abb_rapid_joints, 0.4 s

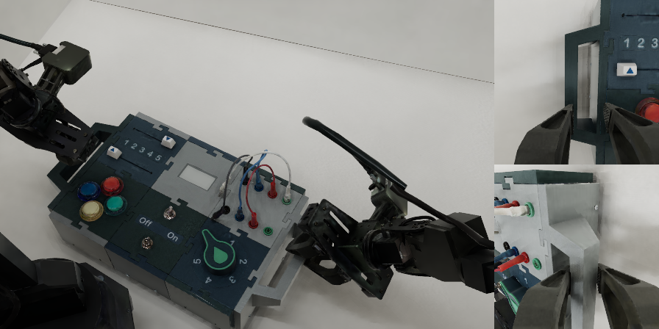R joints 44 26 29 80 28 -28, 253 93 71, -1 66 -75, 2 -75 -66, 21. L joints 47 -12 55 -21 37 61, 206 455 117, 28 1 -96, 2 -100 0, 28. Camera -84 -16 795, 49 28 -83, 50 -86 0
T_ROB_R: MoveAbsJ [43.8,25.5,28.8,79.7,27.7,-28.0], vmax, fine, tool0;
T_ROB_R: g_MoveTo 21.5;
T_ROB_L: MoveAbsJ [47.1,-11.7,54.8,-21.2,36.9,60.8], vmax, fine, tool0;
T_ROB_L: g_MoveTo 27.9;

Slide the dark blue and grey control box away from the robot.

T_ROB_R: MoveAbsJ [44.0,26.2,28.5,78.8,27.6,-28.1], vmax, fine, tool0;
T_ROB_R: g_MoveTo 0.0;
T_ROB_L: MoveAbsJ [47.8,-8.2,51.6,-19.8,36.2,60.1], vmax, fine, tool0;
